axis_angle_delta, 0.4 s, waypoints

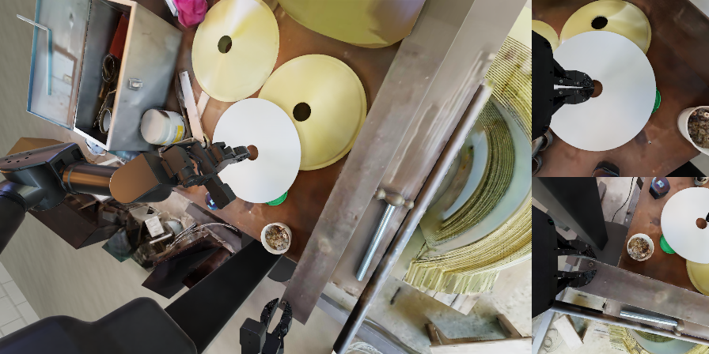R -12 -170 121, 17 9 -98, 45 -89 0, 25. L 285 178 63, 17 -7 -98, -90 39 -19, 0. Camera 468 -117 707, -30 28 -91, 48 -79 -40

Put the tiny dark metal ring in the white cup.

right position: 0.0 0.1 -0.8; rotation: -0.47 0.75 -0.46 0.3; gripper: 2.4
left position: 0.0 0.0 0.0
